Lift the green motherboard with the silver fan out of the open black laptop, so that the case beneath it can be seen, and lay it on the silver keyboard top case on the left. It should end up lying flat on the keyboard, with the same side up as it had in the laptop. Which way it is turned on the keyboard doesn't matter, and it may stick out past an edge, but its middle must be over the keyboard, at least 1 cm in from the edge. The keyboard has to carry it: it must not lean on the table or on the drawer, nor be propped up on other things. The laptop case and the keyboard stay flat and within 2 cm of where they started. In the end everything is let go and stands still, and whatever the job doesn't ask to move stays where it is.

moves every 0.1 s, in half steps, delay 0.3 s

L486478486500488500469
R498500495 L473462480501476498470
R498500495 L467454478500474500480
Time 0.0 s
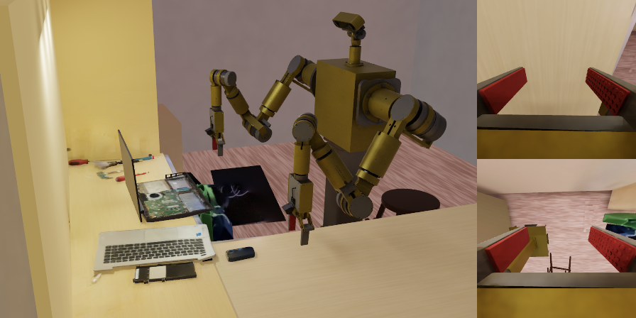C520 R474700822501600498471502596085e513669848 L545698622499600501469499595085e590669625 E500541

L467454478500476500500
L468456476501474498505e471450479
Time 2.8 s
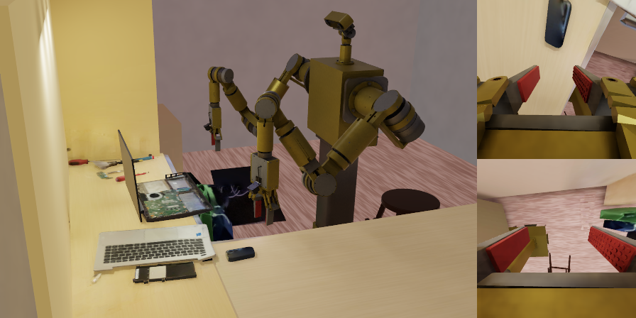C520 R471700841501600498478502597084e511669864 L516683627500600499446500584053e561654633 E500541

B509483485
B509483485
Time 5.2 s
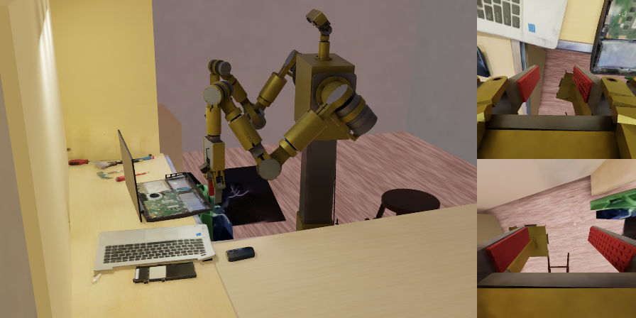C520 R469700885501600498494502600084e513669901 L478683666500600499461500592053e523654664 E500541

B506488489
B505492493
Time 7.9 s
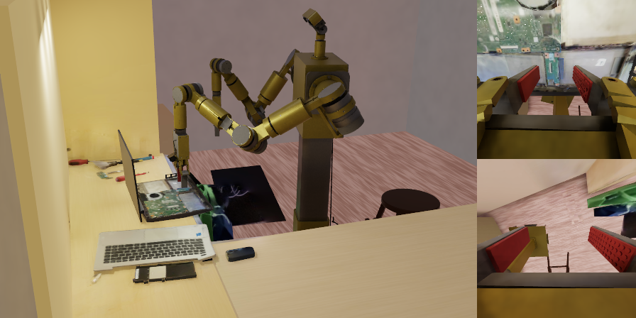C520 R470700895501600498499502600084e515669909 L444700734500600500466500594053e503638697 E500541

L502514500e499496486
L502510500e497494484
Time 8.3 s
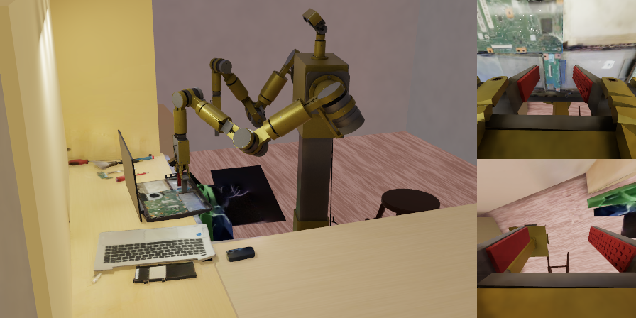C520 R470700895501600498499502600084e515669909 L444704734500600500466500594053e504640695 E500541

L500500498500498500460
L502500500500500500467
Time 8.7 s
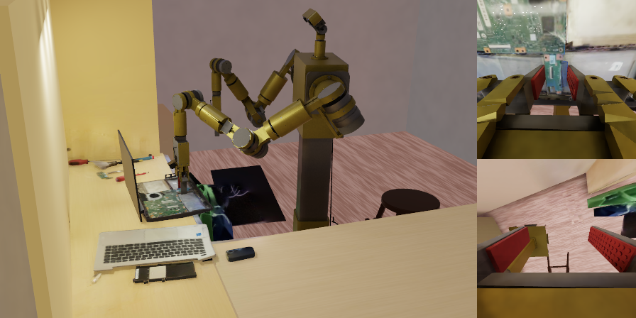C520 R470700895501600498499502600084e515669909 L443705733500600499465501594033e504639694 E500541

hold
hold
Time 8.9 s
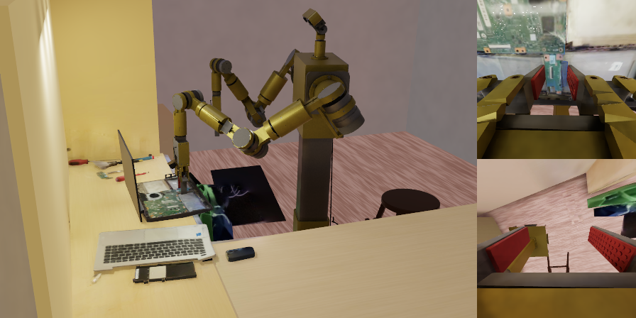C520 R470700895501600498499502600084e515669909 L443705733500600499465500594033e504639694 E500541

L500494500
L500488500
L508478502
L514468505
L532456506
L548446507
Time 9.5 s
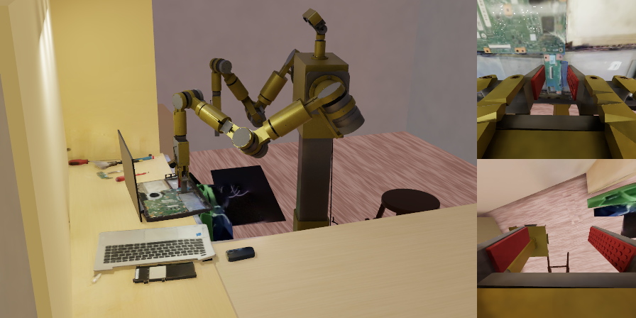C520 R470700895501600498499502600084e515669909 L444702733500600499465501594033e503639694 E500541

L552442497e499498474
L555438483e500496468
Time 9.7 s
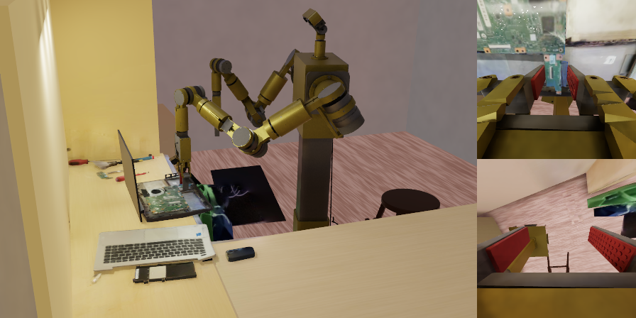C520 R470700895501600498499502600084e515669909 L448697734500600500465500594033e503639694 E500541

L529464485
L502492498
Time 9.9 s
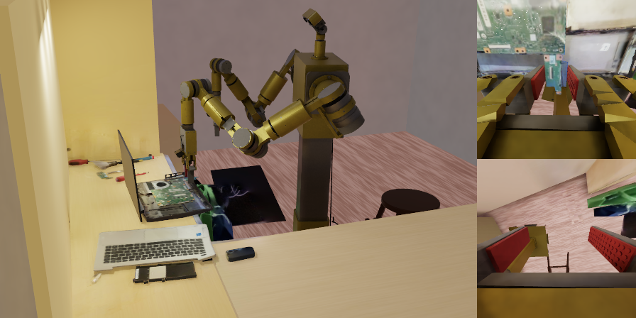C520 R470700895501600498499502600084e515669909 L452692734500600500465500594033e504639693 E500541

hold
hold
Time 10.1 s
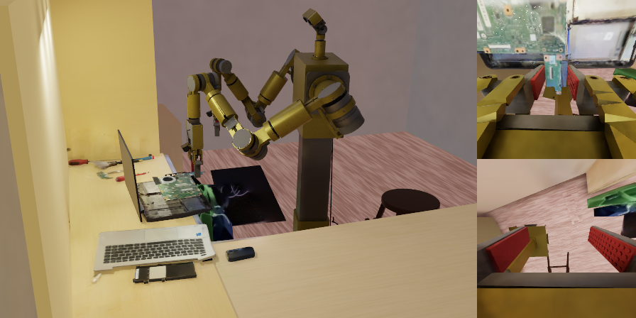C520 R470700895501600498499502600084e515669909 L458686732500600500465500594033e504639690 E500541

L501504490e502506494
L502510462502504498490e509518476
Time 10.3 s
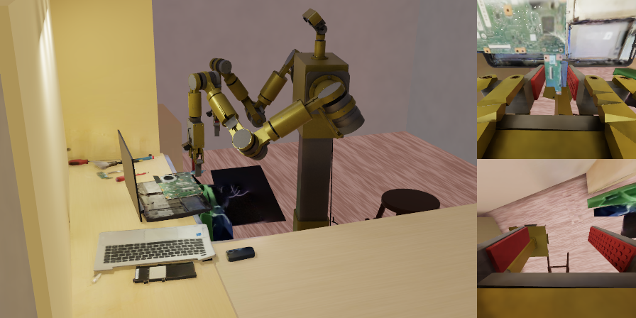C520 R470700895501600498499502600084e515669909 L458686732500600500465500594033e504639689 E500541

L504520426504506496490e519532453
L508526392506506496490e528542433
L515530365506508498490e540550422
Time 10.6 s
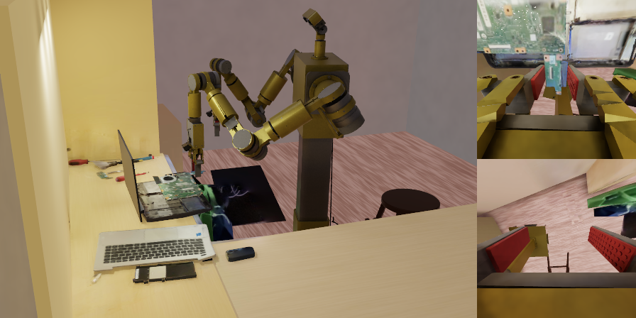C520 R470700895501600498499502600084e515669909 L458687729500600501467499594033e505640687 E500541

L522530345504506500490e551550415
L533528333502506500490e557544413
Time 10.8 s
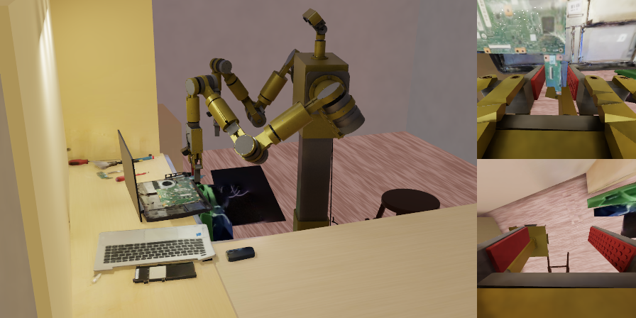C520 R470700895501600498499502600084e515669909 L458690718502600503470498595033e507645680 E500541

L543520334498506502490e560538417
L548512346494504502490e560530427
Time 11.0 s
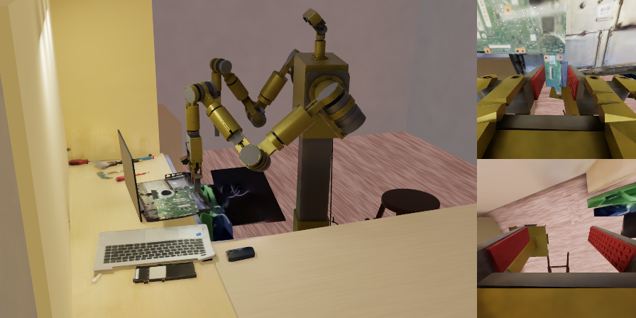C520 R470700895501600498499502600084e515669909 L460692705502600504473496596033e511649674 E500541

L547506366494504502490e553520439
L537502398494502504490e542514454
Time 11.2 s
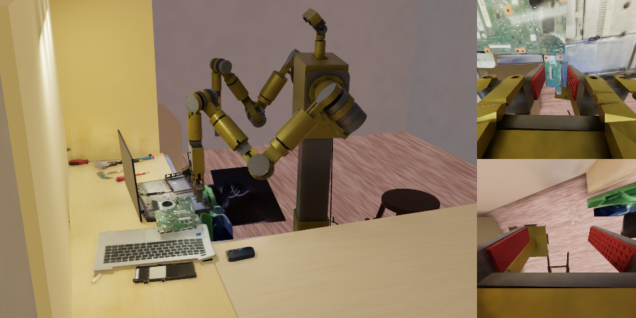C520 R470700895501600498499502600084e515669909 L465695683501600504476496597033e519654662 E500541

L523500441e525508473
L509500478e509502490
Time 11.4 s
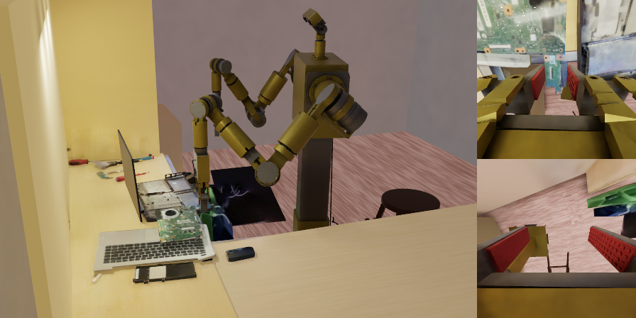C520 R470700895501600498499502600084e515669909 L470696668501600502479498598033e525657656 E500541

L502500496
hold
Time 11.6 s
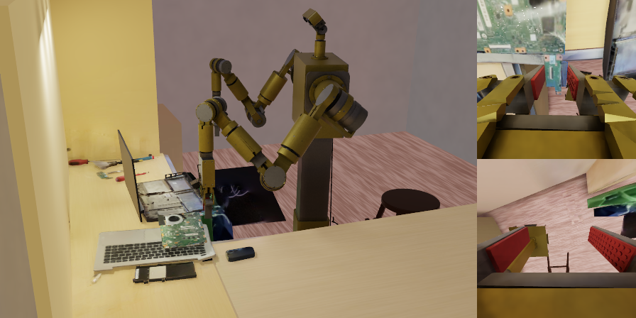C520 R470700895501600498498502600084e515669909 L473696661500600500478500598033e528657653 E500541

hold
hold
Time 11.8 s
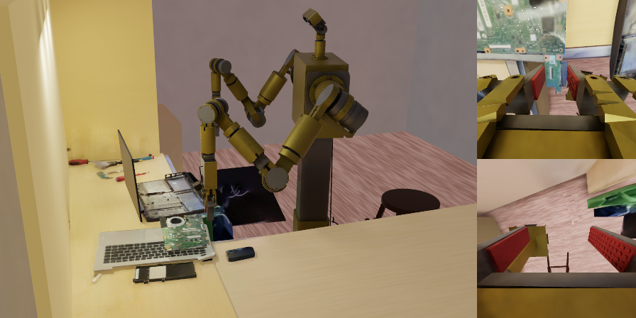C520 R470700895501600498498502600084e514669909 L474696660500600500478500598033e529658652 E500541

L488504497
L478510497
L486506497
L488506497
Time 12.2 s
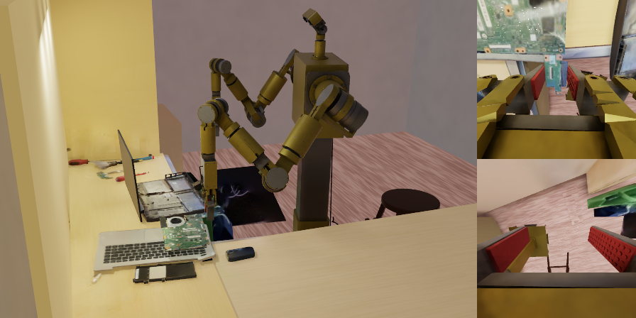C520 R470700895501600498498502600084e514669909 L473696659500600500478500598033e529658652 E500541

L480512497
L486508497
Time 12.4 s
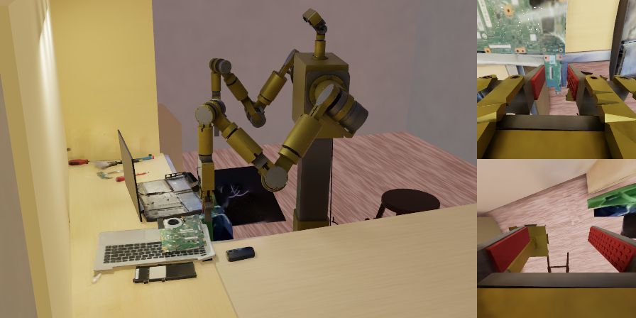C520 R470700895501600498498502600084e514669909 L471697659500600500478500598033e528657652 E500541

L490508497
L486514497
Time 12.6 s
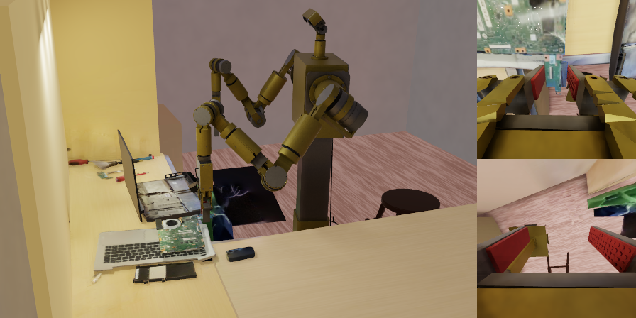C520 R470700895501600498498502600084e514669909 L470698659500600500478500598033e528657652 E500541

L490516497
L494514500
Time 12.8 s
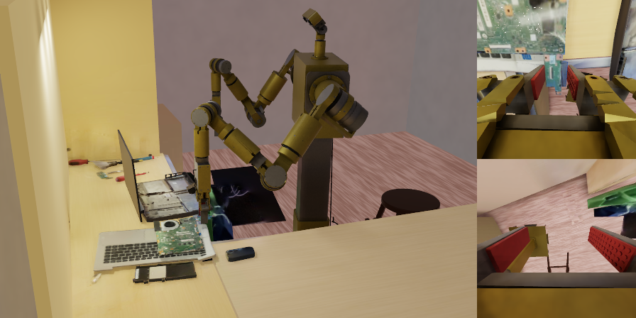C520 R470700895501600498498502600084e514669909 L468699659500600500478500598033e527656652 E500541

L498510500
L500506500
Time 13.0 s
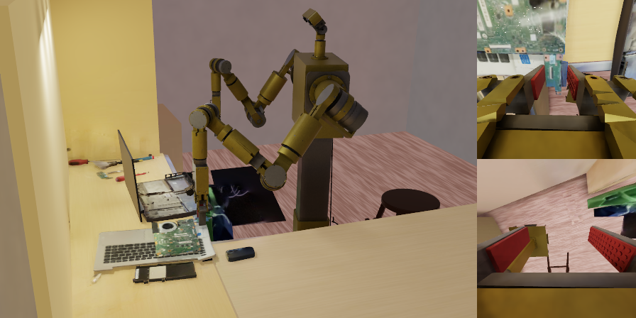C520 R470700895501600498498502600084e514669909 L467701658500600500478500598033e527656652 E500541

L500504500500502500522
L500502500500502500522
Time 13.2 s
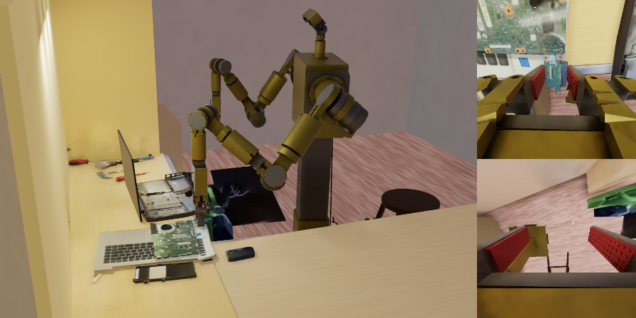C520 R470700895501600498498502600084e514669909 L466701658499600500478500598033e527656652 E500541

L500500500500500498520
L500500500500500500508
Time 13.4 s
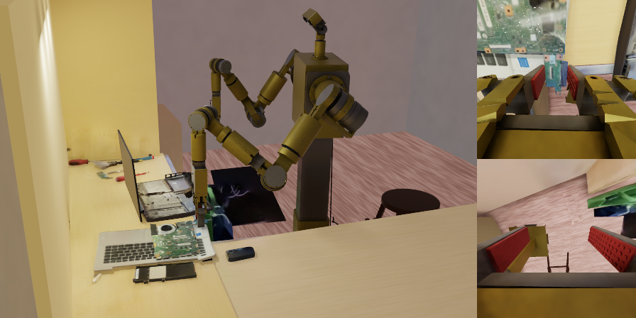C520 R470700895501600498498502600084e514669909 L466702658499600500478500598034e528657652 E500541

hold
hold
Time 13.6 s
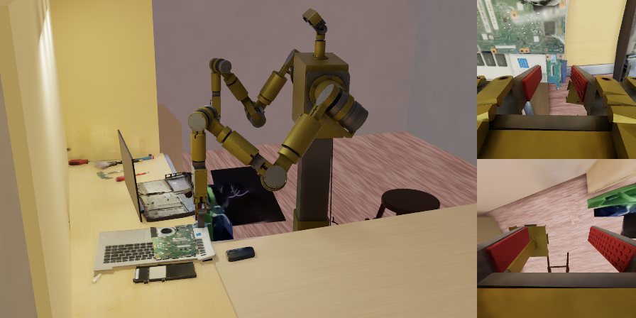C520 R470700895501600498498502600084e515669909 L466702658500600500478500598050e528657652 E500541

hold
L500488498
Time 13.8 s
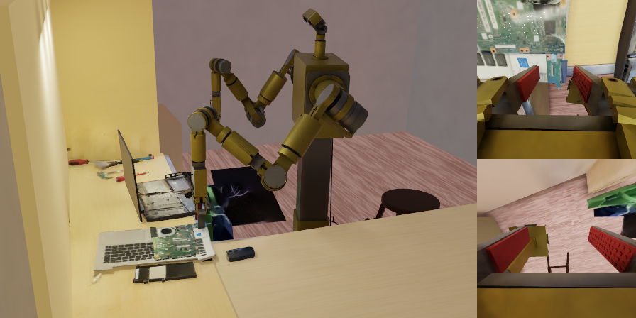C520 R470700895501600498498502600084e515669909 L466702658500600500479500598053e528657652 E500541

L500476500
L508458500
L516444503
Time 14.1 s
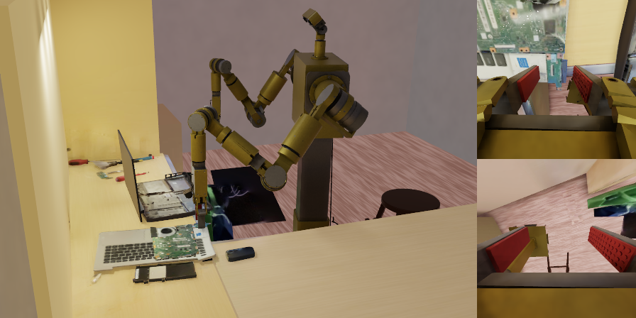C520 R470700895501600498498502600084e515669909 L466702658500600500479500598053e527656652 E500541

L522440505
L530440506
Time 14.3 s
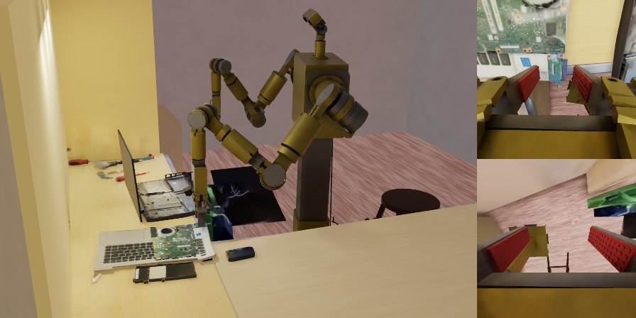C520 R470700895501600498498502600084e515669909 L467698658500600500479500598053e526655651 E500541

L516466505
L500492502e501492490
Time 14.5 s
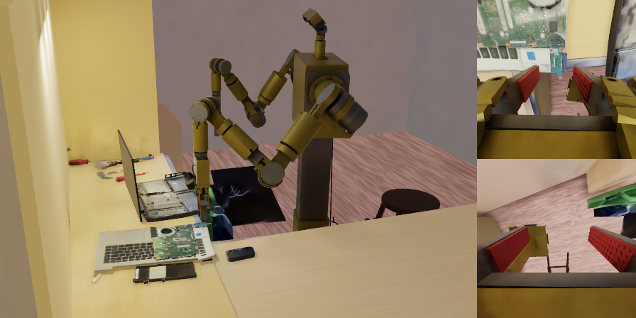C520 R470700895501600498498502600084e515669909 L470691658500600499479501598053e525653652 E500541

Le503494490
hold
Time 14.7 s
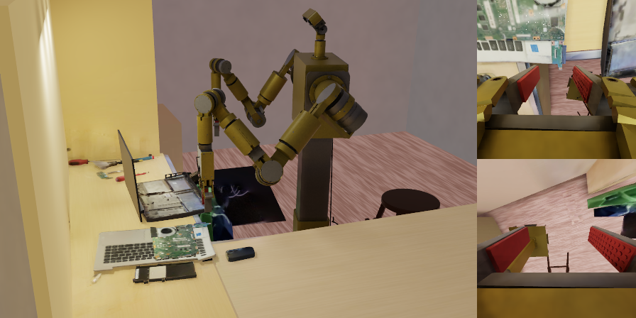C520 R470700895501600498498502600084e515669909 L472686659500600499479501598053e524652651 E500541

hold
hold
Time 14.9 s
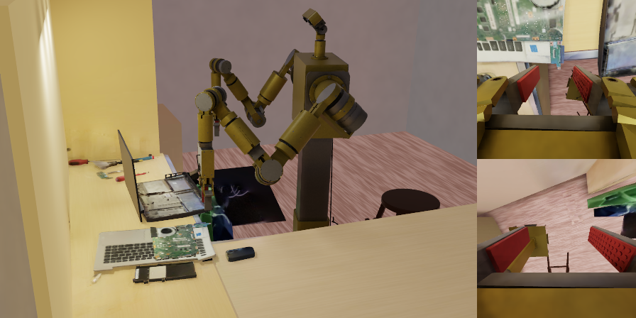C520 R470700895501600498498502600084e515669909 L472686659500600500479500598053e524651651 E500541

hold
hold
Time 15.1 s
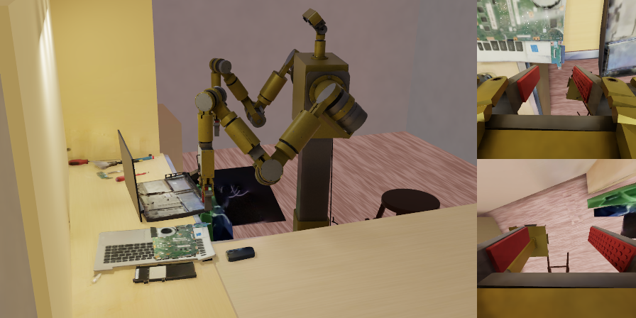C520 R470700895501600498498502600084e515669909 L472686659500600500479500598053e524651651 E500541

hold
hold
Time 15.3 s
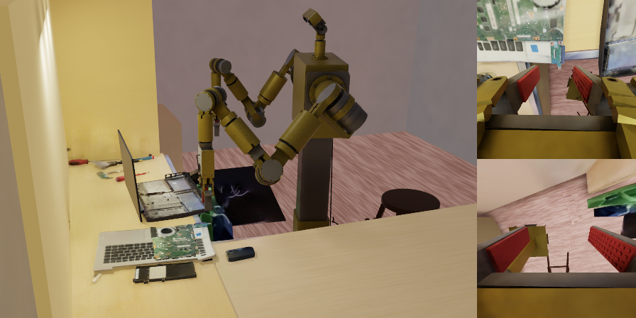C520 R470700895501600498498502600084e515669909 L472686659500600500479500598053e524651651 E500541

hold
hold
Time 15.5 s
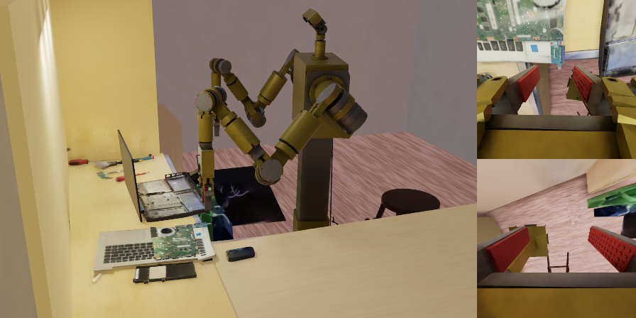C520 R470700895501600498498502600084e515669909 L472686659500600500479500598053e524651651 E500541

hold
hold
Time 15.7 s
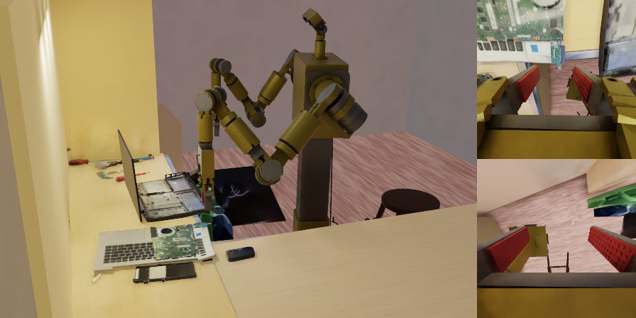C520 R470700895501600498498502600084e515669909 L472686659500600500479500598053e524651651 E500541

hold
hold
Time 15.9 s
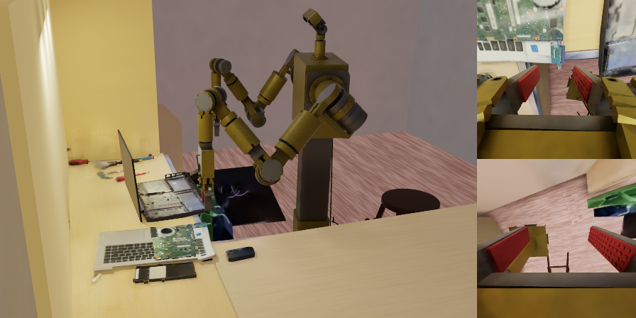C520 R470700895501600498498502600084e515669909 L472686659500600500479500598053e524651651 E500541

done
